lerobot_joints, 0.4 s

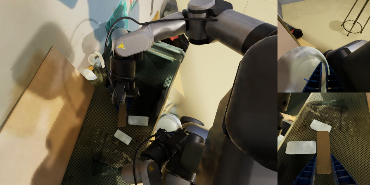R joints -53 -45 49 -82 80 -73 15, 350 -36 44, -23 61 -76, 94 34 -1, 31. L joints -11 32 -47 -113 -110 -67 -19, 102 -46 -34, -33 -71 -62, -91 41 1, 8. Camera 225 88 777, 12 -28 -95, -92 -40 0
{"right_j1.pos": -53.5, "right_j2.pos": -45.4, "right_j3.pos": 48.5, "right_j4.pos": -81.9, "right_j5.pos": 79.5, "right_j6.pos": -72.9, "right_j7.pos": 15.1, "right_grip.pos": 31, "left_j1.pos": -10.8, "left_j2.pos": 32.3, "left_j3.pos": -47.3, "left_j4.pos": -113.2, "left_j5.pos": -109.7, "left_j6.pos": -67.1, "left_j7.pos": -18.7, "left_grip.pos": 8}

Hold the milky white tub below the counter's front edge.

{"right_j1.pos": -54.6, "right_j2.pos": -46.3, "right_j3.pos": 50.1, "right_j4.pos": -82.1, "right_j5.pos": 78.4, "right_j6.pos": -71.5, "right_j7.pos": 14.8, "right_grip.pos": 0, "left_j1.pos": -10.6, "left_j2.pos": 34.0, "left_j3.pos": -46.3, "left_j4.pos": -113.4, "left_j5.pos": -107.7, "left_j6.pos": -67.7, "left_j7.pos": -17.2, "left_grip.pos": 0}
